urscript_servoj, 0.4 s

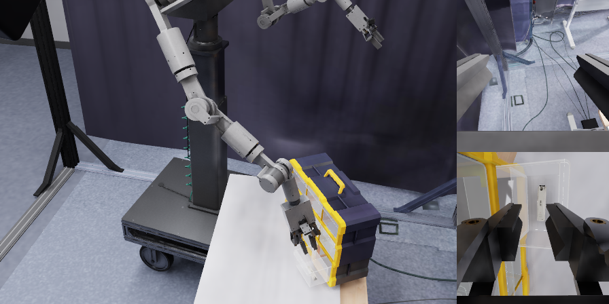R joints 121 -68 -92 -24 44 43 34, 647 -515 161, 31 7 -95, -74 -62 -28, 23. L joints 72 91 -94 -106 7 75 -17, 698 468 536, 75 -1 -66, 1 -100 2, 74. Torso joints 227. Base. Camera 834 -1735 1381, -30 77 -56, 93 37 0
servoj([2.1118, -1.1805, -1.6001, -0.4111, 0.7629, 0.7513, 0.5981]) # right
rq_move(176) # right
servoj([1.2549, 1.5952, -1.6360, -1.8459, 0.1249, 1.3032, -0.3005]) # left
rq_move(0) # left
set_torso([0.227])
set_base([0.000, 0.000, 0.0000])

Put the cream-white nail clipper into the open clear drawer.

servoj([2.1041, -1.1769, -1.6007, -0.4288, 0.7593, 0.7581, 0.6053]) # right
rq_move(173) # right
servoj([1.2557, 1.5957, -1.6360, -1.8446, 0.1254, 1.3008, -0.3005]) # left
set_base([0.000, 0.000, -0.0001])
